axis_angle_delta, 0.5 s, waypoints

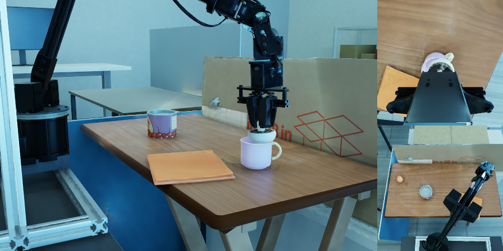R 300 -231 78, 5 -3 -100, 17 -99 4, 12. Camera -118 -702 197, 50 84 -20, 86 -51 0

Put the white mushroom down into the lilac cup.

position: -0.3 0.2 -1.6; rotation: 0.66 0.75 0.06 2.1; gripper: 0.0
